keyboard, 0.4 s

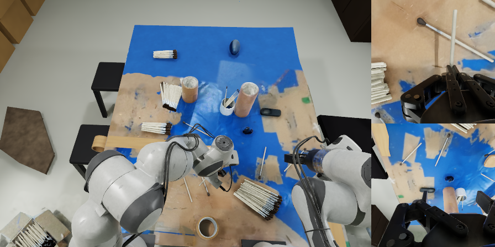R 415 759 284, 3 89 45, -100 2 3, 88. L 131 1081 328, -3 100 -1, -72 -1 69, 6. Camera 1140, 0 87 49, 100 0 0

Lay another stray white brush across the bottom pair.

L> a32 f1 s30 e11 x6
